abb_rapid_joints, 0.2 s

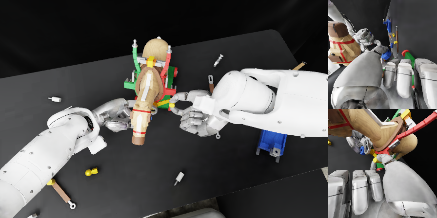R joints 101 -41 -26 97 80 -41 -16, 469 -31 169, 51 81 -28, 51 -1 86, 13, tips -37 -89 191, -35 -109 191, -18 -80 94, 2 -81 88, 23 -81 82. L joints 76 -35 -15 62 -39 21 20, 457 44 116, -43 -86 -28, 83 -26 -49, 10, tips -36 90 190, -37 108 191, -17 77 97, 3 78 91, 24 78 85. Camera 265 36 727, 33 -7 -94, -21 -98 0
T_ROB_R: MoveAbsJ [100.9,-40.9,-25.8,96.5,79.6,-41.2,-15.7], vmax, fine, tool0;
T_ROB_R: g_MoveTo 13.4;
T_ROB_R: Set_thumb [-36.9,-89.4,190.7];
T_ROB_R: Set_index [-35.0,-108.7,191.4];
T_ROB_R: Set_middle [-18.3,-79.7,93.9];
T_ROB_R: Set_ring [1.8,-80.6,87.8];
T_ROB_R: Set_little [23.0,-81.2,81.8];
T_ROB_L: MoveAbsJ [76.1,-34.8,-14.9,61.9,-38.8,20.6,20.3], vmax, fine, tool0;
T_ROB_L: g_MoveTo 9.9;
T_ROB_L: Set_thumb [-35.8,90.1,190.0];
T_ROB_L: Set_index [-36.5,108.5,191.5];
T_ROB_L: Set_middle [-17.2,77.3,97.4];
T_ROB_L: Set_ring [2.6,77.6,91.4];
T_ROB_L: Set_little [24.1,78.3,85.1];

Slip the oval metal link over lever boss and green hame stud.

T_ROB_R: g_MoveTo 0.0;
T_ROB_R: Set_index [-35.0,-108.5,191.4];
T_ROB_L: MoveAbsJ [76.0,-34.3,-14.9,61.2,-38.8,20.8,20.5], vmax, fine, tool0;
T_ROB_L: g_MoveTo 0.0;
T_ROB_L: Set_little [24.0,78.4,85.0];
